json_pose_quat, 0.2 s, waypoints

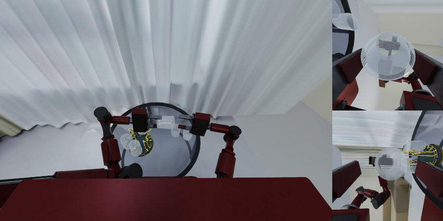R 486 -86 330, 25 97 -5, 2 -5 -100, 92. L 487 40 329, 4 -99 -14, 6 -14 99, 71. Base. Head 0 48. Camera 94 -2 858, 67 0 -74, -1 -100 -1
{"right": {"position": [0.486, -0.086, 0.330], "rotation": [0.683, -0.719, 0.080, -0.098], "gripper": 0.092}, "left": {"position": [0.487, 0.040, 0.329], "rotation": [0.655, 0.755, 0.035, -0.005], "gripper": 0.071}, "base": [0.000, 0.000, 0.000], "head": [0.000, 0.838]}

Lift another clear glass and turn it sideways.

{"right": {"position": [0.495, -0.096, 0.309], "rotation": [0.622, -0.775, 0.028, -0.106]}, "left": {"position": [0.496, 0.052, 0.322], "rotation": [0.559, 0.824, 0.091, -0.006], "gripper": 0.055}}
